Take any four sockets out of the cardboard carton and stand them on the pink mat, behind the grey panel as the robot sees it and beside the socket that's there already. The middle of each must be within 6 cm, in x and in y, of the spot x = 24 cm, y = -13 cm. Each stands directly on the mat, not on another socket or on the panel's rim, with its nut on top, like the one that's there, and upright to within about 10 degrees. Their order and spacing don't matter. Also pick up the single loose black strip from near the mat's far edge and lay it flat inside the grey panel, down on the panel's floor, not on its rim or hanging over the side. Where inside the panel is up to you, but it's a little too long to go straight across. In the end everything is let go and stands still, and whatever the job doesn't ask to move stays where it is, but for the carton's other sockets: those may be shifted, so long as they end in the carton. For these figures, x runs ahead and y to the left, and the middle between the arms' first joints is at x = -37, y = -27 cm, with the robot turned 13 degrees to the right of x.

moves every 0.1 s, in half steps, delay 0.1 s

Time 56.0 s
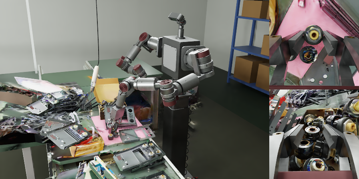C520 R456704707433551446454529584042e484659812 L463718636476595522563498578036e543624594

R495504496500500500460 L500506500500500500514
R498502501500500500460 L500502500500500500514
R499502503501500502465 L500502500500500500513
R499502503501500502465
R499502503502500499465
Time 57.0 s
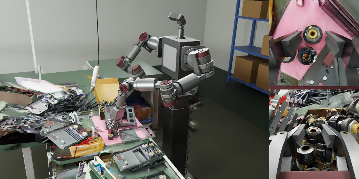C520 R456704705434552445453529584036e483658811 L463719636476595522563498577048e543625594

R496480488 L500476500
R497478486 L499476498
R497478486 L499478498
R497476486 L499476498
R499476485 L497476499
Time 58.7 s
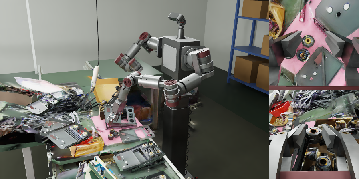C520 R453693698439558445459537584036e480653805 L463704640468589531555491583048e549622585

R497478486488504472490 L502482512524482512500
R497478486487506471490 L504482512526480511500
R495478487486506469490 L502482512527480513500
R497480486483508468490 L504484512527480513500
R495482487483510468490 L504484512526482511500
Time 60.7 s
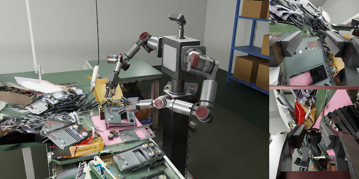C520 R451677678479561424538577551035e478651804 L461680657418527550520431570048e594662588

R501494484494506489490 L502488512511494503500
R501494484494504489490 L502488512511494503500
R499494485494504492490 L501490511510494502500
R498496488495504494490 L501490511510496502500
R501498488496502493490 L500490509508496503500
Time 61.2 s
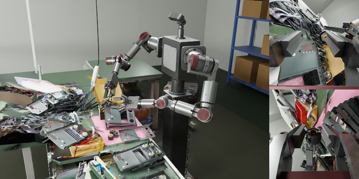C520 R451676674481559422547575546035e479651802 L462677660414521547518426565048e599668597

R501496488496502493490 L502494508507496501500
R500496491497502495490 L502494508507498501500
R500498491497502495490 L501494506505498502500
R500498491 L500492504504496503500
R501496493498502496490 L501494506505498502500
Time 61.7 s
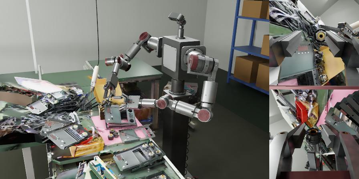C520 R451676672483558420552574543035e480651800 L462675661413517546517422561048e601671602

R501496493498502496490 L501496506
R499498494498502496490 L500496504503498501500
R499498494 L499496503e504510521
R500498496496502497490 L500496504503498501500
R500498496 L500496504
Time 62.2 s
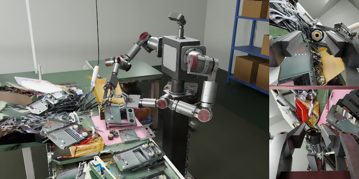C520 R450675670483557420554573541035e481651799 L461673662412514545518421559048e602673606

R500500496 L500496504503498501500
R500498496499502498490
R500498496498502496490 L502498504504498500500
R502498495 L500496504
R500498496498500496490 L500496504
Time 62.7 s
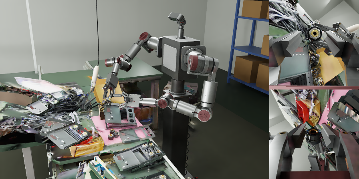C520 R451675669483556419557573539035e481651799 L462672663411512544517420557048e603674609

R500498496 L499496503503498501500
R500498496499502498490 L501496502
R499498494 L502498504503498501500
hold
Le499498494
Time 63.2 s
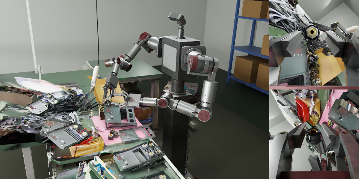C520 R451675668484556419558572538035e482651798 L462671664410511543517419556048e603675612

Le497498490
hold
hold
hold
L490504503504502503500
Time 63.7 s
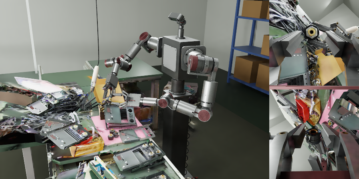C520 R451675668484556419558572538035e482651798 L462671664410511542517418556048e603675611

L480508506506502503500
L476506506
L478504509504502503500
L479500511
L481500510
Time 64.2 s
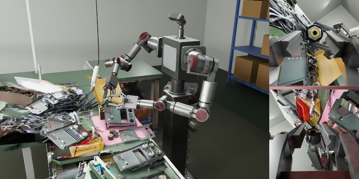C520 R451675668484556419558572538035e482651798 L457673665410508544519417552048e599675611

L482498509
L486500507
L493500504500500500460
L498498501500500500460
L500500500500500500462
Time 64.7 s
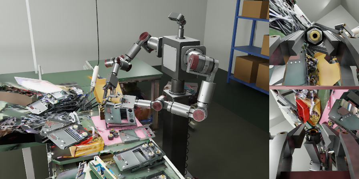C520 R451675668484556419558572538035e482651798 L454673667411507544519417552037e596675612

L501500502500500500464
L501500502500500500464
L500500500500500500464
R501500502499500498514
R500500500499500498509
R500502500500500500507
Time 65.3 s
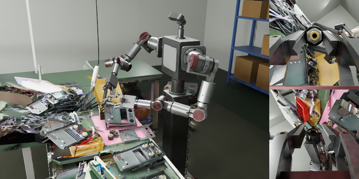C520 R450675668484556419558572538039e482651798 L453673667410507544519417552036e596675612

hold
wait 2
R501494511 L498504492
R503488519 L497510486499500498490
R503492519506488511500 L497514481491502491490
R502496517509476522500 L497516481484502486490
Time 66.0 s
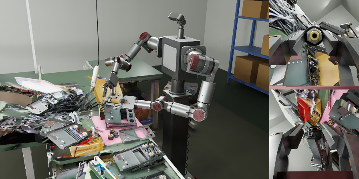C520 R451673669485555418556573539043e480650799 L453675665411509544518417553036e595674610

R498496514509474522500 L497514481481502485490
R496502513509474522500 L498514483480504483490
R497504515509472522500 L497512481481504485490
R498506517509474522500 L497510481482504487490
R498508517509474522500 L498514483485504488490
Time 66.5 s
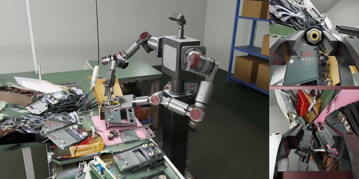C520 R452673673493560420527578556043e474645802 L453679660415529543508425566036e588670601

R497510520509472522500 L497512481485504488490
R496510522509474522500 L497514481485502488490
R497514524509474522500 L495512482483502489490
R497514524511474521500 L498514483485504488490
R497514524510474519500 L498510483485504490490
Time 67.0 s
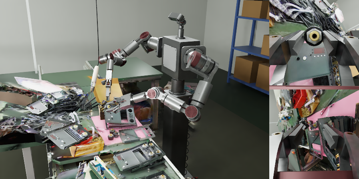C520 R451676679499566425494575566043e470641804 L453684656421545540501435576036e580664595

R496512522508474519500 L496512484485504490490
R499514523508476519500 L497514486485504490490
R497516524508476519500 L498512483485504490490
R496516522507476517500e487480509 L497512481485504490490
R498516522508478516500e487480509 L495514482488502490490
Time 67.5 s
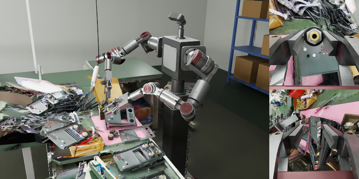C520 R451680685504572431464566566043e467637805 L453688652428558536498445584036e572657591

R496514522508478519500 L496514484488502490490
R496514522507478517500 L499514485485504490490
R497518524507478517500 L499512485485504490490
R498516522506478515500 L496512484488504490490
R499516523508476516500 L496514484488504490490
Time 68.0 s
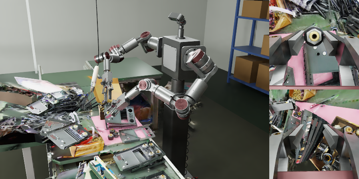C520 R451685690506577437440554559043e465633806 L453693648435569531496456590037e564652591

R498516522508476516500 L499514485488502490490
R498516522507478517500 L497514486488502490490
R498516522507478517500 L497514486488504490490
R496518522507476517500 L497512486488504490490
R498518522507474517500 L497512486488504490490
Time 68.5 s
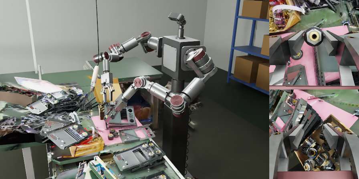C520 R451689696507582443420539546043e464631806 L452698642443579523494468594037e557647592

R498518522509474518500 L497514486488504490490
R498518522509474518500 L497514486488504490490
R499516519508472519500 L498512488488504490490
R498510513506484511500 L497506495493502495490
R498508510506486511500 L497506495494502497490
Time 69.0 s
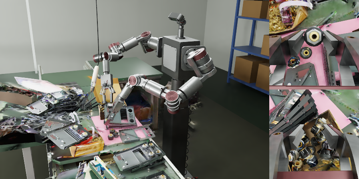C520 R450694702506587451406522527043e463629805 L452702638451585516495478598037e551642595

R498514514506476515500 L499512489490502494490
R498510510504482512500 L499508494493502495490
R498510510506484511500 L499508494495502494490
R499510512507478514500 L499510489492502493490
R500510509505482513500 L498508492493502495490
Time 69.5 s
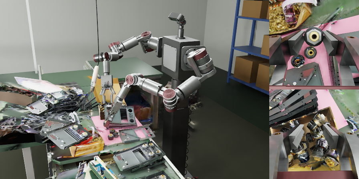C520 R450697705504590456401509510043e463627804 L452704635456589511495486599037e548640597

R499508507504484512500 L499508494493502495490
R499508507506482511500e497486495 L501510493493502495490
R500506504505484509500e499484494 L499506494495502496490
R497502504503486510500 L499506494495502496490
R499504503505488509500 L498506496495502496490
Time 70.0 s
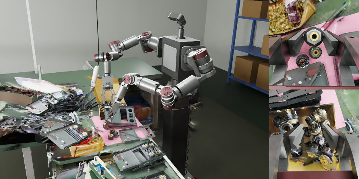C520 R450699707501592461400499494043e463625803 L452707633460591506496492600037e544638600

R499504503504490507500 L498506496495502496490
R500502500501490506500 L498504496
R498504501503490505500 L501504497496502497490
R499504503503492505500 L501504497
R501502502503494505500 L499502498496502497490
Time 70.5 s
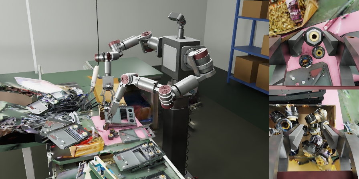C520 R449700707499593463401493485043e464624802 L452708632463593503498496600037e542636603

R499504503503494505500 L499504498
R500500500502492504500 L499502498
R500502500502492504500 L501504497497500499490
R502502499502494504500 L500504496496500497490
R500502500502494504500 L499504498
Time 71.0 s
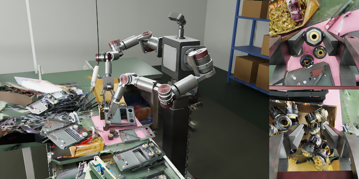C520 R450700707498594465403489478043e464623801 L452709631465594501498498600037e541636604

R500502500502494504500 L499502498498502496490
R500502500503494505500 L501502497
R501502502501492506500 L499502498497500499490
R500500500500492504500 L499504498
R498502501502494504500 L499504498496502497490
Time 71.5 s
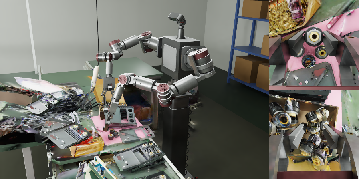C520 R450701708496594466405486472043e464623800 L452710630466594500499500600037e540635605

hold
hold
hold
hold
R500510500501494502500 L501508497502500499490
R498522501502488504500 L500516496504498500490
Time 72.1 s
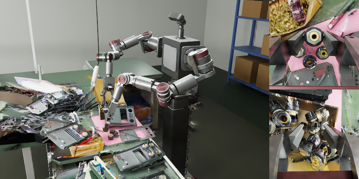C520 R449701708495594467406484469043e465623799 L452711629467595498500502600037e540634607

R498526501504488503500 L500520496
R499526498504488503500 L502520495
R502524495501492502500 L501520497
R502522495 L499520498
R502522495 L500518500
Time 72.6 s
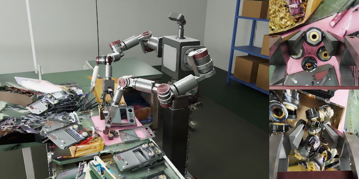C520 R449707707496595468410483460043e466624797 L452715629468595500499500600037e540636607

R501520493 L500514500
R502516495 L501512502
R500512496 L500510500
R500508496500500500460 L500506500502500499514
R503508496500500500460 L500502500500500500514
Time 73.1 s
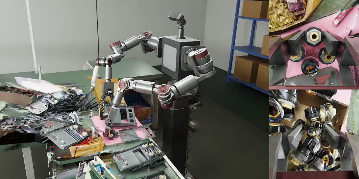C520 R449710707496595468410483459042e467625796 L452719628468595500499500600037e541637607

R500500500500500500462 L500500500500500500512
R500500500500500500464
R494510492499500503464
R500506496500500500464
R500502500
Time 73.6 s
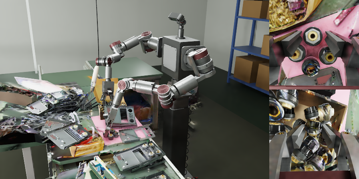C520 R448709707496595468410482459037e467625797 L452719628468595500499500600048e541637607

hold
hold
R501494502500500500514 L500488500
R500486504500500500510 L500478500
R500484504500500500508 L499472498
R498484505 L499470498
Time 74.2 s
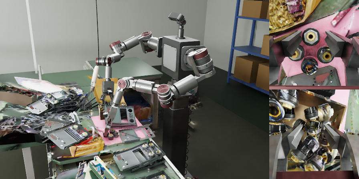C520 R448709707496595468410482459046e467625797 L452717629468595500499500600048e541637607

R501482506 L497470499
R502480508 L498472501
R501478511 L500472500
R500478509 L499472498
R498488505 L499482498
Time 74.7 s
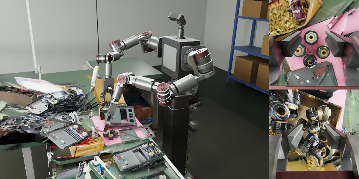C520 R449703709496595468410482460046e465623799 L452709629468595500499500600048e540634606

L498496501
hold
hold
R510494497500504500500
R519490492500508500500
R521490489500510500500
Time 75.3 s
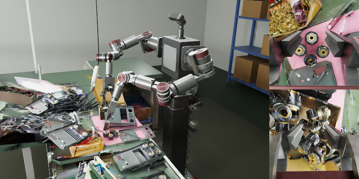C520 R450701709495595468409483462046e465622799 L452708629468595500499500600048e539633606

R523490488500510500500
R523490488502508499500
R523490488502508499500
R523492488500510500500
R524494490502508499500
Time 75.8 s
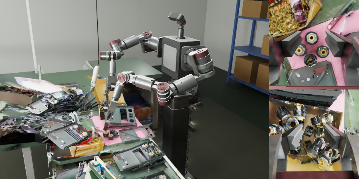C520 R456699706493595469406484472046e466621796 L452708629468595500499499600048e539633606

R514496493
R513498491500504500500
R516498492500508500500
R517498493502506499500
R516500492502504499500
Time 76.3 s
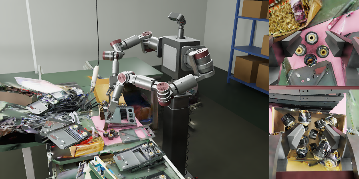C520 R460698704492595470404485477046e468621793 L452708629468595500499499600048e539633606

R514500493502504499500
R512500494502504499500
R512500494502504499500
R507500496
R505502497500502500500
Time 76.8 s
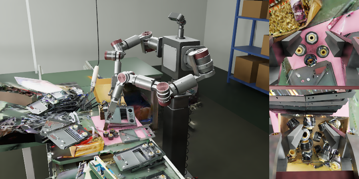C520 R464698702492596472403486480046e470620790 L452708629468595500499499600048e539633606

R507502496502504499500
R509502495
R509502495502502499500
R505502497
R505502497500504500500
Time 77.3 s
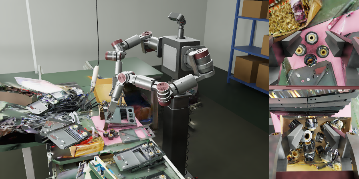C520 R465699701492596474402487482046e471620788 L452708629468595500499499600048e539633606

R505502497
R504500498
R504502498502500499500
R502504499
R504504498502502499500
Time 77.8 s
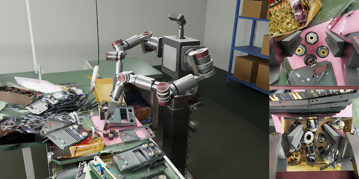C520 R466699701492596474402487484046e472620787 L452708629468595500499499600048e539633606

R502504499
R503502496502502499500
R503504496
R504504498
R502504499502502499500
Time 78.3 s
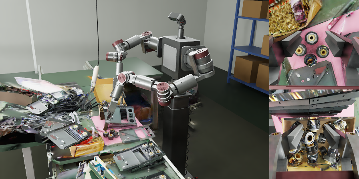C520 R467700700492597476402488486046e474620785 L452708629468595500499499600048e539633606

R502504499e508490489
R503502496
R501500497502500499500
hold
hold
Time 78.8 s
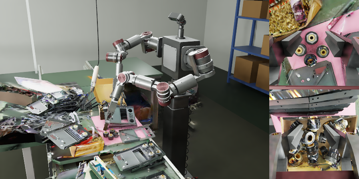C520 R467701701492597478402489487046e475619784 L452708629468595500499499600048e539633606

hold
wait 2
R499510498502500504500
R497520495503498505500
R499522494
R500522496502498504500
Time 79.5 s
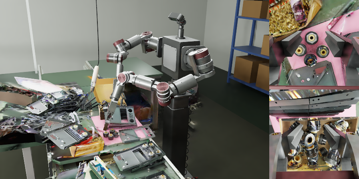C520 R467703699491597478402487486046e476619782 L452708629468595500499499600048e539633606

R500524496
R500522496
R500520496
R500518496
R501516497
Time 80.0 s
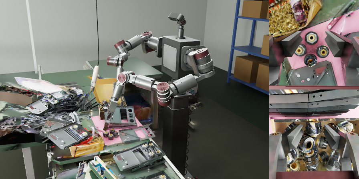C520 R466709698489597479402486485046e479621781 L452708629468595500499499600048e539633606

R499514498
R502508499500500500460
R502502499500500500460
R500500500500500500465
R500500500500500500465
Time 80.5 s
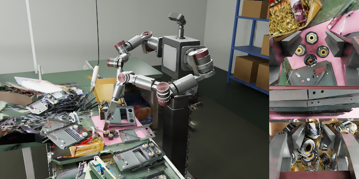C520 R466711698489597479402486485037e480621780 L452708629468595500499499600048e539633606

R500500500500500500465
R496494502
R492488502
R488482502
R488480502
R488480502
R486478503
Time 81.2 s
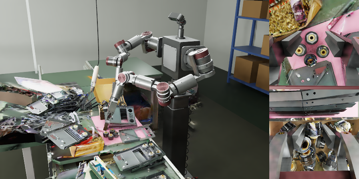C520 R463708699489597480402485485037e479620780 L452708629468595500499499600048e539633606

R485478501
R486478503
R488478502
R488480502
R494488501
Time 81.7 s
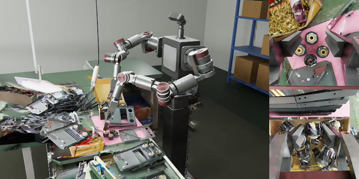C520 R460702699489597479402485485037e477617781 L452708629468595500499499600048e539633606

R497496499
hold
hold
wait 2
R501490497497508499490 L507492505488508504500
R503482492493516499490 L513486511479514507500
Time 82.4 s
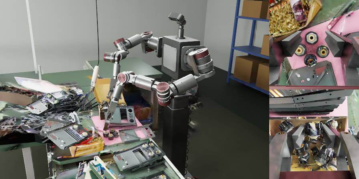C520 R460701699488597479402485486037e477616781 L452707629467594499500501600048e539633606

R502480490492516497490 L514486513475516509500
R503480492492516497490 L516486514474518507500
R503478492492520497490 L516486514474520507500
R503480492492520497490 L515484515475518509500
R504480491489522497490 L516486517475518509500
